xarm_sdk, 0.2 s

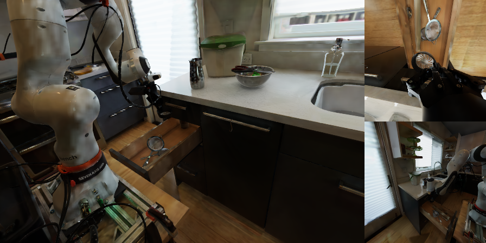R 498 191 -75, 14 -17 -98, 2 99 -17, 5. Camera -100 -567 370, 62 61 -50, 64 -76 -13
arm.set_servo_cartesian([497.6, 190.7, -74.8, -170.3, 7.9, 179.9])
arm.set_gripper_position(54)

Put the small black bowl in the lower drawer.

arm.set_servo_cartesian([501.3, 186.0, -127.8, -170.8, 8.2, 179.4])
arm.set_gripper_position(1)
